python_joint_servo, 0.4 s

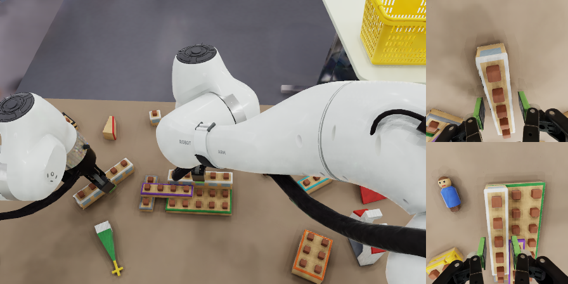R joints 42 23 -2 -101 2 124 132, 486 20 67, -3 0 -100, -100 2 3, 39. L joints -5 -2 -12 -149 -16 160 -140, 473 263 27, 19 -16 -97, 66 75 1, 52. Camera 12 -32 778, 62 3 -78, 4 -100 0
right.servo_j([0.740, 0.409, -0.037, -1.768, 0.035, 2.172, 2.297])
right.gripper.move(0.039)
left.servo_j([-0.082, -0.044, -0.208, -2.602, -0.283, 2.799, -2.436])
left.gripper.move(0.052)

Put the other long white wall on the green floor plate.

right.servo_j([0.741, 0.396, -0.038, -1.760, 0.033, 2.149, 2.298])
right.gripper.move(0.040)
left.servo_j([-0.084, -0.028, -0.210, -2.599, -0.284, 2.814, -2.438])
